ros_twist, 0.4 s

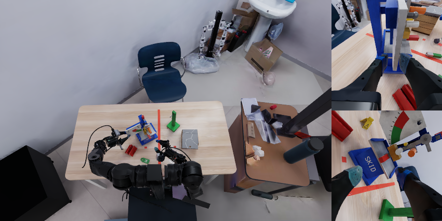R 266 21 146, 62 76 -19, 52 -22 83, 53. L 335 204 171, 48 -84 -24, -87 -49 -2, 18. Camera -178 -35 1368, 50 -1 -87, -3 -100 0

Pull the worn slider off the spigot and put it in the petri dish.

right_twist: {linear: {x: 0.033, y: 0.019, z: -0.001}, angular: {x: 0.23, y: 0.65, z: -0.53}}
right_gripper: {position: 0.041}
left_twist: {linear: {x: -0.009, y: 0.018, z: 0.007}, angular: {x: 0.00, y: 0.01, z: 0.00}}
left_gripper: {position: 0.018}
